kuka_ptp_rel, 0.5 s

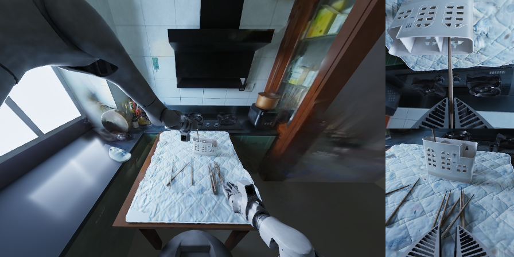R joints -106 -8 -3 -152 -1 -39 6, 378 -160 123, 81 19 -56, 22 -97 0, 20. L joints -76 5 160 -106 19 28 -9, 716 -3 270, 74 -33 -59, 33 94 -11, 5. Base. Camera 54 23 699, 84 0 -55, 0 -100 0

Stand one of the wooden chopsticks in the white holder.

R: GRIP(19.5)
L: PTP_REL {A1 5.42, A2 1.33, A3 -1.40, A4 2.53, A5 4.11, A6 1.30, A7 -2.66}
L: GRIP(0.0)
